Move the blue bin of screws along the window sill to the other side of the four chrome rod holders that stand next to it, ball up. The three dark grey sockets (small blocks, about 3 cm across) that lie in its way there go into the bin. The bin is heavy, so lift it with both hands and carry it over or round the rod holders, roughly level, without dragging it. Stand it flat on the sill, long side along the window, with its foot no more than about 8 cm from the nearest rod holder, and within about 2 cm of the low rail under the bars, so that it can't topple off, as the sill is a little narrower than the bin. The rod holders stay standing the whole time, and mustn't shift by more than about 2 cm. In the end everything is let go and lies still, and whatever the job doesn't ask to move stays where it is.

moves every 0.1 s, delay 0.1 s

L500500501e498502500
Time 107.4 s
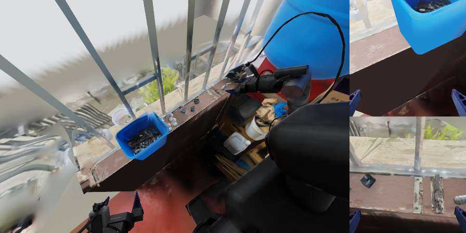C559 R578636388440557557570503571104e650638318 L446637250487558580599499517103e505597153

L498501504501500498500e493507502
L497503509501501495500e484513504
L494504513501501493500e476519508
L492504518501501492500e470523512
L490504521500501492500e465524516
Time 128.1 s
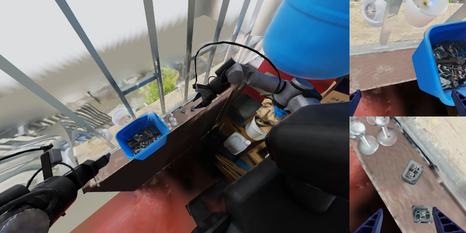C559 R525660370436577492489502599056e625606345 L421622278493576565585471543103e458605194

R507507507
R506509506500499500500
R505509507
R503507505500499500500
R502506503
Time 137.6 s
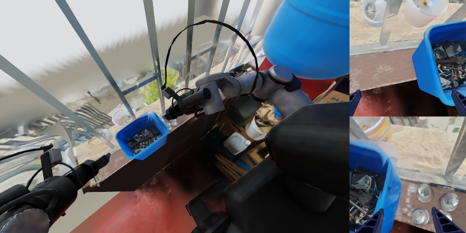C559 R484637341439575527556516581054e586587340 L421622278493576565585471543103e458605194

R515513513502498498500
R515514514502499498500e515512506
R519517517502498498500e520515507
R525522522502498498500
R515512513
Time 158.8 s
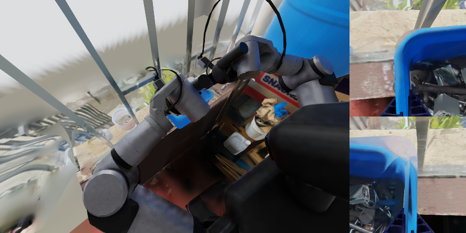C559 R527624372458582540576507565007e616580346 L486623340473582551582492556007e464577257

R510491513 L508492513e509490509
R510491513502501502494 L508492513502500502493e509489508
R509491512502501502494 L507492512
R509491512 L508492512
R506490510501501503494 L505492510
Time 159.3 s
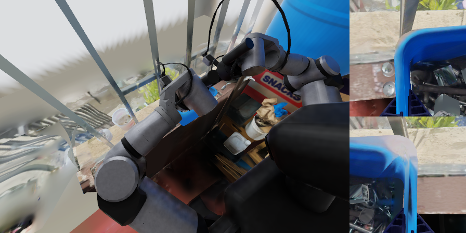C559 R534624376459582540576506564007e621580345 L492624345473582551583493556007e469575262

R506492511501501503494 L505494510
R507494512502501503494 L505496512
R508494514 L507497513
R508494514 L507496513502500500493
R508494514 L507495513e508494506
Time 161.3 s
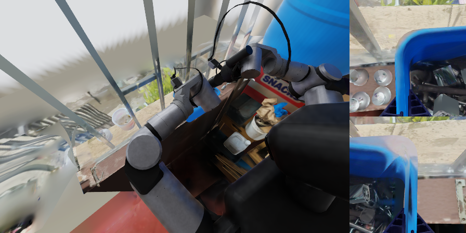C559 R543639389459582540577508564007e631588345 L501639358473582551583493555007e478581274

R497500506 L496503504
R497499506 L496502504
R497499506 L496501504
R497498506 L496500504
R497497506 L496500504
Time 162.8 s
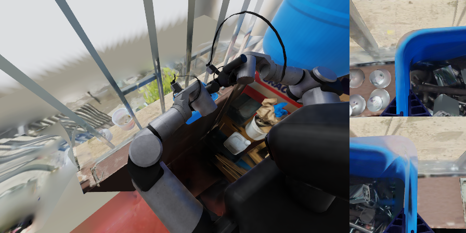C559 R543647390459582540577508564007e632592345 L501647359473582551583493555007e477585274

R498494505 L497496503
R498495504 L497497503
R499496504 L498498502
R499497504 L498499502
R499498503 L499499502
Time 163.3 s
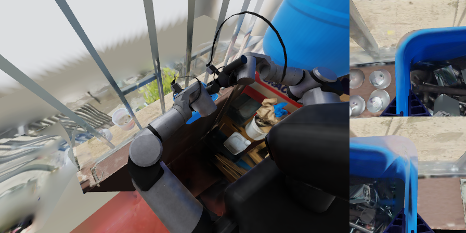C559 R543647390458581541577508564007e632592345 L501647359473581551583493556007e477585274

R499497504 L498499502
R499497504 L498499502
R499497503 L498498502
R499497503 L498498502
R499497504 L498499502
R499497504 L498499502
R499497503 L498498502
R499497503 L498498502
R499497504501500501538 L498499502501501501538
R499497504501500501538 L498499502501501501538
R499498501500501500528 L500500500500500500528
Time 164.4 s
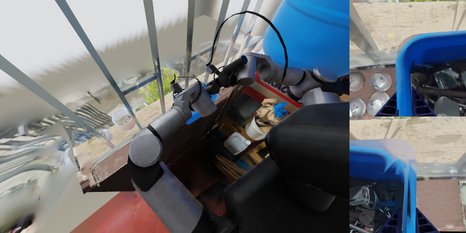C559 R543647391458580542577507564026e632592345 L500647359472580553583493555024e477585274

R499500500500500500508 L502501499500500500509
hold
hold
hold
R505491497 L503491496
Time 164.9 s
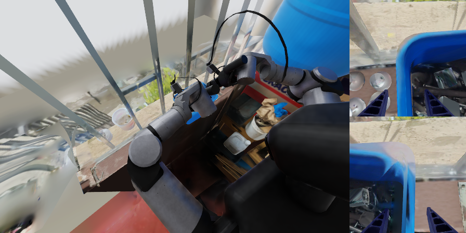C559 R543647391458580542577507564043e633591345 L500647359472580553583493555043e477585274

R509482495 L505483492501500501500
R511465492501501501507 L509466488501500501507
R512456487501500500507 L511457484500501500507
R511455486501500500534 L511454487502501500534
R509459487501500500531 L510459488501500500531
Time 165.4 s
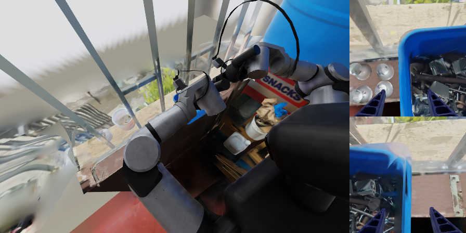C559 R548633387458581542577508563056e636586343 L504634353472580552583494555055e477578273

R505477493501499500518 L507477493501500500518
R501491498 L502491500
hold
hold
hold
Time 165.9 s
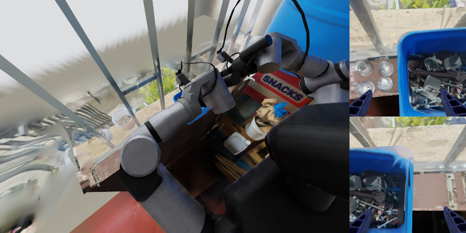C559 R550625384458580542577507563080e638582342 L506626351472580553584493555079e478574271

hold
hold
hold
hold
hold
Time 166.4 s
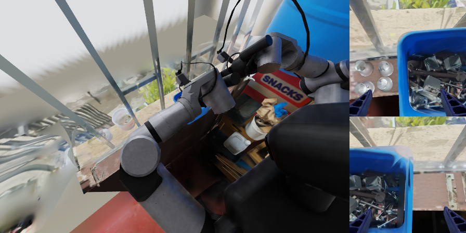C559 R550625384458580542577507563080e638582342 L506626351472580553583493555079e478574271

hold
hold
hold
hold
hold
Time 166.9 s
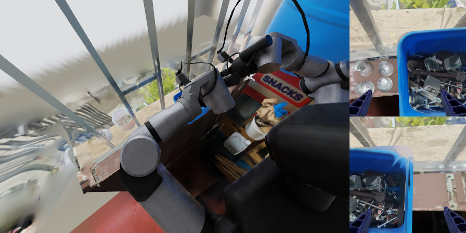C559 R550625384458580542577507563080e638582342 L506626351472580553583493555079e478574271

done
